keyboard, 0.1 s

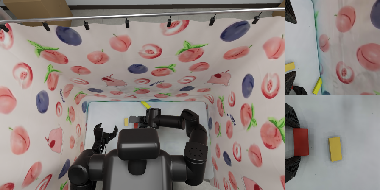R -69 1430 255, -38 93 2, 5 0 100, 60. L -257 1226 233, 12 59 80, 99 -1 -15, 95. Camera 1448, -2 94 34, 100 2 0

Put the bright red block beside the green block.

R> d1 f3 s1 x35
